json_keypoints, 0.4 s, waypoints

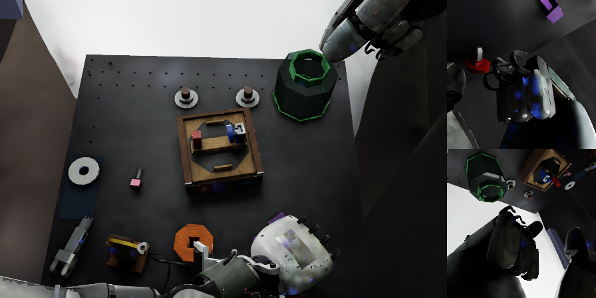R 534 -156 259, -8 97 -24, -73 11 67, 36, tips 40 102 68, 43 40 73, 23 74 2, 36 73 -13, 47 71 -29. L 285 -122 19, -35 -44 -83, 76 -64 2, 38, tips 34 -104 78, 32 -38 80, 25 -73 17, 41 -70 5, 56 -67 -8. Camera 165 -14 701, 46 -1 -89, -2 -100 0
{"right": {"points": [543.8, -272.4, 287.9, 554.5, -159.5, 239.5, 513.3, -153.4, 277.5], "thumb": [39.6, 102.3, 67.5], "index": [42.5, 39.9, 73.0], "middle": [22.8, 74.1, 1.9], "ring": [35.9, 73.0, -13.0], "little": [47.2, 70.9, -29.0]}, "left": {"points": [327.8, -69.2, 118.5, 307.4, -140.6, 19.9, 263.1, -103.4, 19.0], "thumb": [33.9, -103.6, 77.7], "index": [31.9, -38.3, 80.1], "middle": [25.5, -73.2, 16.8], "ring": [40.7, -69.8, 4.8], "little": [56.4, -66.7, -7.6]}}

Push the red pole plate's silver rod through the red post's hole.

{"right": {"points": [543.8, -272.6, 287.8, 556.5, -160.0, 237.7, 511.6, -153.3, 279.1], "thumb": [39.7, 101.7, 67.4], "index": [42.5, 40.6, 72.8]}, "left": {"points": [329.2, -68.0, 116.1, 304.2, -135.5, 17.3, 268.9, -105.9, 16.8], "thumb": [34.1, -98.9, 76.8], "index": [32.0, -40.6, 79.4]}}
